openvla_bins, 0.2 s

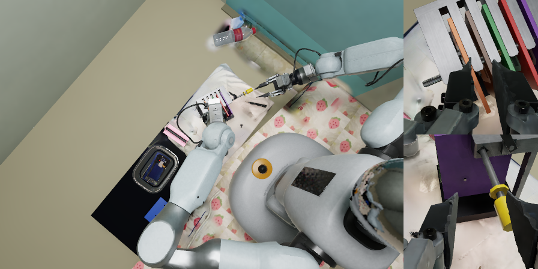R 248 -186 1103, -85 28 45, -28 -96 6, 34. L 48 -105 1056, -2 -38 92, 100 -9 -1, 14. Camera 1286, 0 -10 -99

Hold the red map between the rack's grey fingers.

129 122 134 128 135 116 97 141 132 132 126 124 100 41
